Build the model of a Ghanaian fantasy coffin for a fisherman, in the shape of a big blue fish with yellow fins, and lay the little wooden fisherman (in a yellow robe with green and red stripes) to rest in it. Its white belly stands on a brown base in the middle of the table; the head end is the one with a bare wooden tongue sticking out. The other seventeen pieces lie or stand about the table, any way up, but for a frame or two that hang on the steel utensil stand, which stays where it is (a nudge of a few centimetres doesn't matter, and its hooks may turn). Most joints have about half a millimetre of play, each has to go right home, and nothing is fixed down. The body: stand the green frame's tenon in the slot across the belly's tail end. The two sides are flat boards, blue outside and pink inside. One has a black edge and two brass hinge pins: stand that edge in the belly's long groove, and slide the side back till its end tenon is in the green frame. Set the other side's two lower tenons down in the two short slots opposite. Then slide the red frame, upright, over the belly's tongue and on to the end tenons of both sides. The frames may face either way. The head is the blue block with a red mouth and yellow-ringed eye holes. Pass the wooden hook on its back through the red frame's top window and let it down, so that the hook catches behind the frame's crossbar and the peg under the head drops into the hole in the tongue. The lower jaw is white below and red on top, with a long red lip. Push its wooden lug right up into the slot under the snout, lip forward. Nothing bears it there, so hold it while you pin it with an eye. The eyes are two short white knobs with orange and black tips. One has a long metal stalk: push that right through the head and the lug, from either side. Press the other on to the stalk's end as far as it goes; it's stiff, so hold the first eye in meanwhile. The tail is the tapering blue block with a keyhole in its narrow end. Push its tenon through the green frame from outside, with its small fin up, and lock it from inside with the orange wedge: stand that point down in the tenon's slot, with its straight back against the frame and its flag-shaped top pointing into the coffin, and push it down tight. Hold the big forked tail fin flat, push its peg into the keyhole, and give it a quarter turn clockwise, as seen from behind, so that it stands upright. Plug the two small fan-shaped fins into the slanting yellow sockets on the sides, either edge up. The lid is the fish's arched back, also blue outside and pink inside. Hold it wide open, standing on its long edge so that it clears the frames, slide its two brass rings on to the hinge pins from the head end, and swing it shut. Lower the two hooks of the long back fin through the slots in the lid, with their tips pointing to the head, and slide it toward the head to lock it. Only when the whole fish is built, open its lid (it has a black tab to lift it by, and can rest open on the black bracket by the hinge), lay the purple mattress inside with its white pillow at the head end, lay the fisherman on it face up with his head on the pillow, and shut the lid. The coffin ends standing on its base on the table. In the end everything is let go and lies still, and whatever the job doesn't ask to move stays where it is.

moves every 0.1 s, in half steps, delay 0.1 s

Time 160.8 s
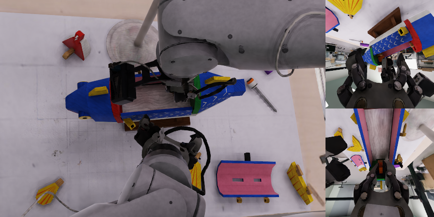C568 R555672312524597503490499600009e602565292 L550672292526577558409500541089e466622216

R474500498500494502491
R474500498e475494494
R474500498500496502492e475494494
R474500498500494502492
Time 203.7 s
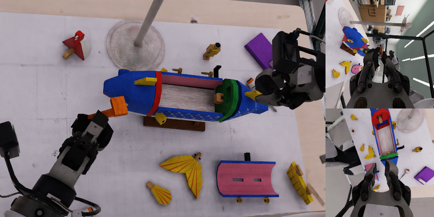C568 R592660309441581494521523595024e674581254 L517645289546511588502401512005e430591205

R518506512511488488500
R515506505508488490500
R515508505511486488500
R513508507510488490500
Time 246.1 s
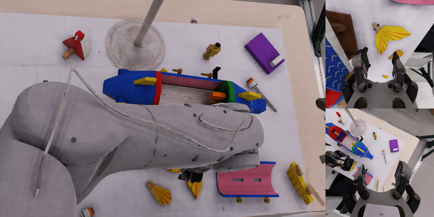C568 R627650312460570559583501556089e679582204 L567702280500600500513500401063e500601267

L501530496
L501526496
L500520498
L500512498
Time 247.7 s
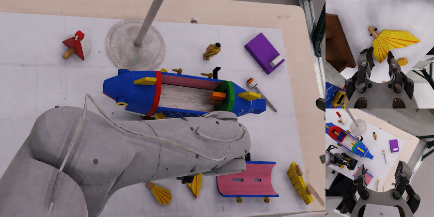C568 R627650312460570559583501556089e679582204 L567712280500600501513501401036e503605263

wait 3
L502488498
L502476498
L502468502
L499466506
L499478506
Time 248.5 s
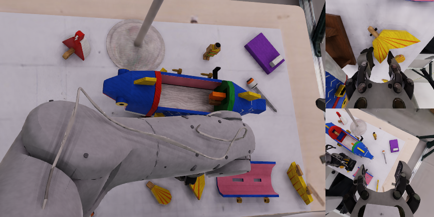C568 R627650312460570559583501556089e679582204 L567709279500600500512500401036e502605264

L501490506
L499498504
hold
hold
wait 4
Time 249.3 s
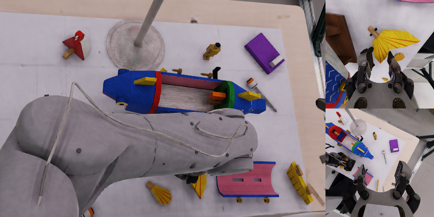C568 R627650312460570559583501556089e679582204 L567706280500600500512500401036e500604264

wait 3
Le492522480
Le489542459
L502502490e489550446
L505502489e496548442
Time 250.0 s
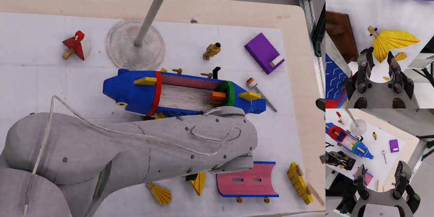C568 R627650312460570559583501556089e679582204 L566706281499600502512502401036e499607261

L505502489e503544439
L505504489e510540437
L506502489e519536434
L506502489e520526447
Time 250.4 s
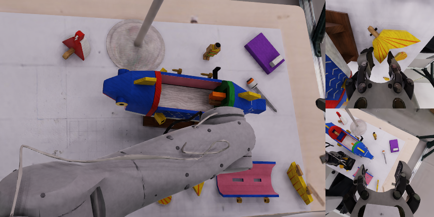C568 R627650312460570559583501556089e679582204 L566706281499600502512502401036e500617249

L506502489
L504502491
L503500497
hold
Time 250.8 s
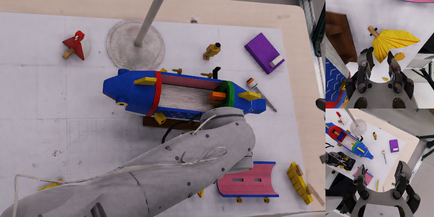C568 R627650312460570559583501556089e679582204 L567706280500600501513501401036e501620243

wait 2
L493478505508498492490
L485456513516496483490
L473446521519496480490
L471442522521496480490
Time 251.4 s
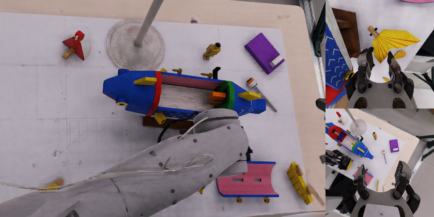C568 R627650312460570559583501556089e679582204 L565701282506600506514505401036e495621241

L478452518516496485490
L478452516516498485490
L472446523518498482490e424488491
L469450522518496483490e428486492
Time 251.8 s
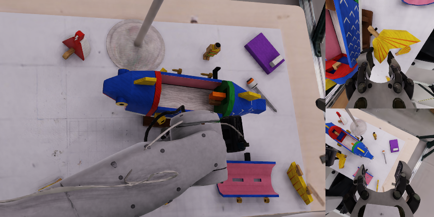C568 R627650312460570559583501556089e679582204 L560689287519596521519517403036e479621237

R476488499503496505460 L468450524518496483490
R453478500508494510460 L468444526518498482490
R445474500510492510460 L466448525516496485490
R443474500508492508475 L468450526516496485490
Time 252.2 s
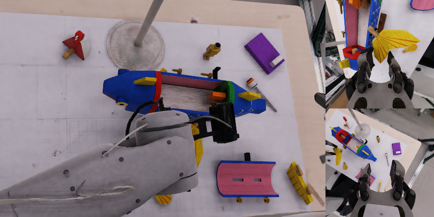C568 R621648312455567559581503558052e679582204 L553678292530589533524527407036e465618234

R434474500508492508487 L468450526518496483490
R428472501508492508500 L461450526518496483490
R457482501505494505500 L477470513510498490490
R455482500505494505500 L476472517510498490490
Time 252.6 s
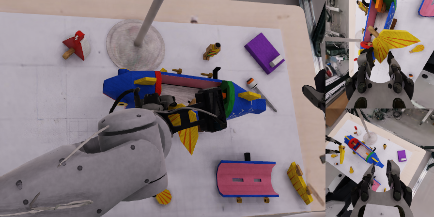C568 R609643312449561561578504562034e680582207 L547669297539581544529535411036e454614230

R442480502507496508500 L472458523514498485490
R427476498508492508500 L461452530518494485490
R455484498505494503500 L476472515510496492490
R455484500505494503500 L477474513510498492490
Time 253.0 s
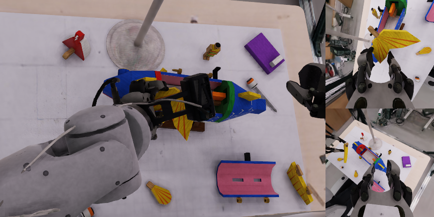C568 R598639311444556561576505565033e681582213 L542661302545572553535540415036e447609226

R440482501507494506500 L472462523516498485490
R427476498508492508500 L461456528518496483490
R454482502507496504500 L474476515508498492490
R454482504507496506500 L476478515508498492490
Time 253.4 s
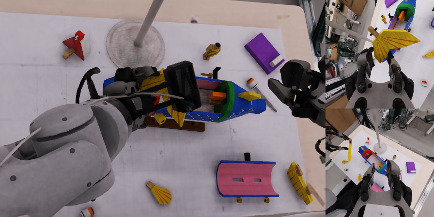C568 R588637311440552561573506568033e681583219 L537654306550563560540544420036e442605223

R440482503507494508500 L473466521516496485490
R426476502508494510500 L461462526518494483490
R452480504507498508500 L477480513510498492490
R452482502505498507500 L476482515510498492490
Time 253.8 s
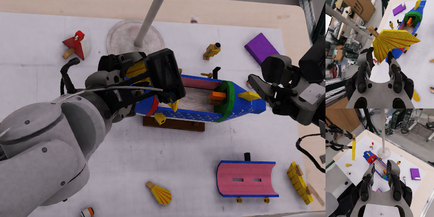C568 R576634311436546561571506571033e676595220 L531647311554551567546548425036e437600219

R440484501507496506500 L473474521513498487490
R426480500508494510500 L461472526516496485490
R454486502505496507500 L476486515510496492490
R454490502505496505500 L477490511508496492490
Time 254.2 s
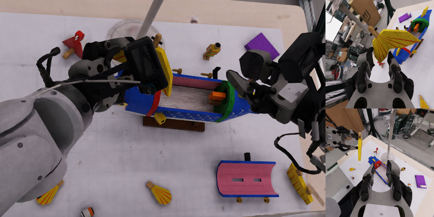C568 R566631310432541561568505573033e670603222 L527642314558540571551550430036e434597217

R440488503507496506500 L476480517514496485490
R424484500506494510500 L466480523518496485490
R454490502505496507500 L479492512510498492490
R454492502507496508500 L479496512508496492490
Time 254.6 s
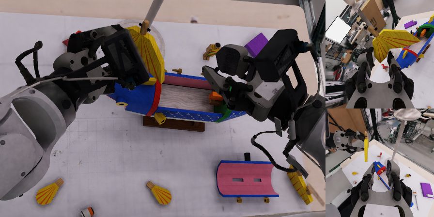C568 R554629310428536560566505575033e663611225 L523637318559527576558551437036e433596215

R444494504508496508500 L479488514513496487490
R437492498506494510500 L476492515513496487490
R452494502505494507500 L483496511508498490490
R463496502505496505500 L488498510508498493490
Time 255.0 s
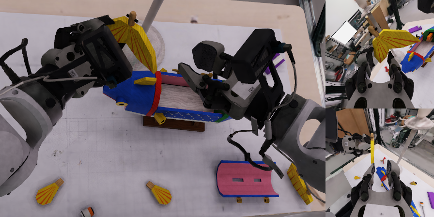C568 R543627310424529558562506578033e655618227 L518635321559515579563552443036e434597213

R469498503505498505500 L490498508508498493490
R471500500505496505500 L493500505506498493490
R479500502503496503500 L493502505503498495490
R483500502503498503500 L495500503503498497490
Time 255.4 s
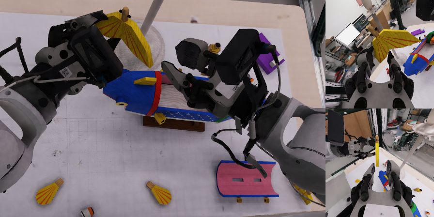C568 R537627310422525557560505580033e651620228 L517635322559509580566551445036e435598213

R485500503 L495500503505500497490
R485502501502498502500 L496500501
R485500503 L495502503503498497490
R487500503503500503500 L497498503
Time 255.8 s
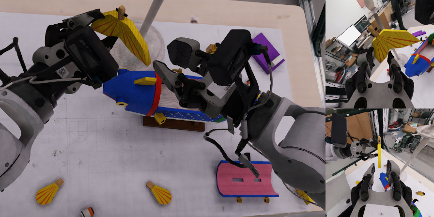C568 R533627310420522556558505581033e649622229 L516634323559505581568551447036e435599213

R491500502
R498504502
hold
hold
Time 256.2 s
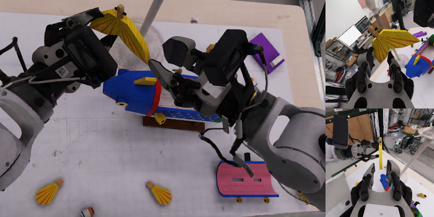C568 R532626310420521556558505581033e647622229 L515634323558504581569551448036e436599213

hold
R492504508
R482508515
R478506516498500498500
R478506516
R487500512
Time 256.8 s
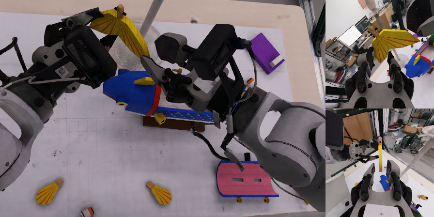C568 R529628312420522556558505581033e644624231 L515634323558504581569551448036e436599213

R489504512
R487506512
R485504511
R490502506
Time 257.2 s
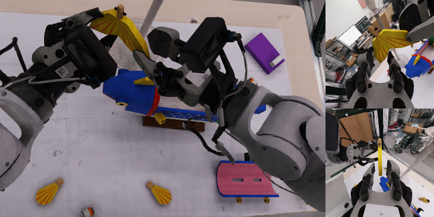C568 R526629314420522556559505581033e641625233 L515634323558504581569551448036e436599213

R492502507
R490504508
R490504510498502500500
R490504508
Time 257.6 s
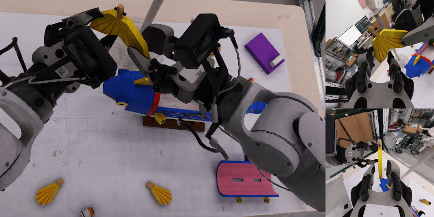C568 R524630316420522556559505581033e639625234 L515634323558504581569551448036e436599213

R495500505500500500466
R497500503500500498466
R500500502500500498480
R502500502500500500490
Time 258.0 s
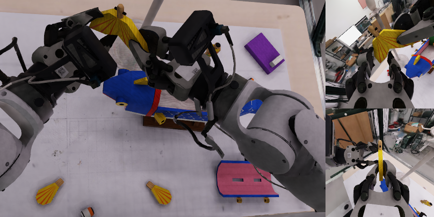C568 R523630316421523556559505581011e638626235 L515634323558504581569551448036e436599213

R502500502500500500490
R502500502500502500490
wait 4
L500500500500500500515
L500500500500500500515
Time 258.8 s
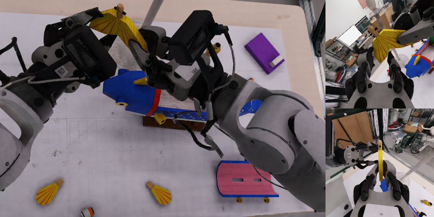C568 R523630316421523557559505581011e638626235 L515634323558504581569551448036e436599213

L500500500500500500512
hold
hold
hold
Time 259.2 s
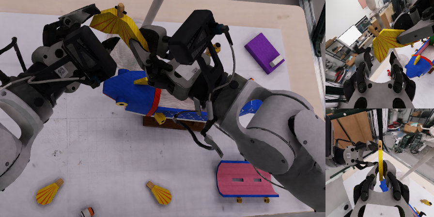C568 R523630317421523557560505580011e638626235 L515634323558504581569551448049e435599213

hold
R523486489 L492500490
R547470480 L486500481
R545474483 L485500482
R549480484 L487500485
R560480478 L487498485
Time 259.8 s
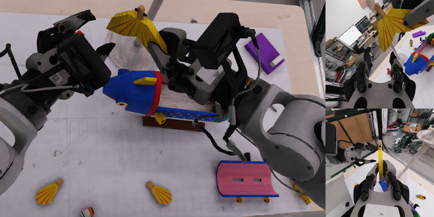C568 R531625314421522557560506580011e645623232 L513634320558504581569551448049e434597211

R570478479 L485500482
R544488485 L490500490
R546492488 L490500490
R559490482 L489498485
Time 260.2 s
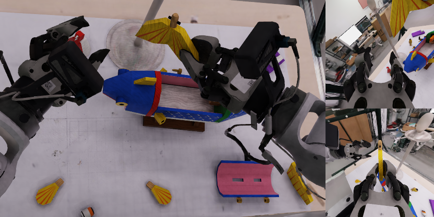C568 R542622310421523557560506580011e655618227 L511634318558504581569551448049e432595209

R574492481 L485500482
R548498486 L490500490
R548502486 L494506482502500500540
R561500483 L496510472502502500540
